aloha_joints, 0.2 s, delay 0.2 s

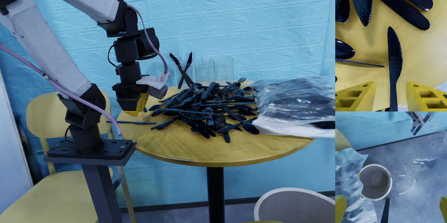R joints -13 76 99 -83 -6 -12, 276 -374 313, 50 0 -87, 1 -100 1, 94. L joints -26 69 36 -57 0 69, 152 260 42, 2 0 -100, -100 8 -2, 30. Camera -416 -4 283, 88 27 -38, 25 -96 -12
[-0.447, 1.198, 0.629, -0.989, -0.001, 1.208, 0.32, -0.234, 1.334, 1.723, -1.453, -0.110, -0.211, 1.00]

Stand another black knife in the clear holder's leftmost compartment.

[-0.444, 1.274, 0.547, -0.863, 0.003, 1.219, 0.32, -0.234, 1.334, 1.723, -1.453, -0.110, -0.211, 1.00]
